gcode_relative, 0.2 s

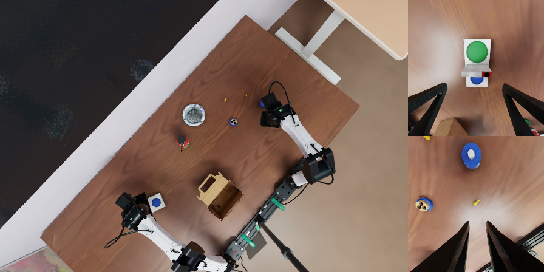R 289 -383 110, 3 -6 -100, -82 -57 1, 30. L 453 312 124, 5 13 -99, 90 -43 -1, 91. Camera 358 -5 1345, 10 -9 -99, -75 -66 -1

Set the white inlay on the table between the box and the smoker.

T1 G91 G1 X-0.1 Y-0.9 Z-0.1 A-0.1 B0.1 C-0.2 S29.7
T2 G91 G1 X2.5 Y0.4 Z-14.9 A-0.1 B0.0 C-0.1 S91.1
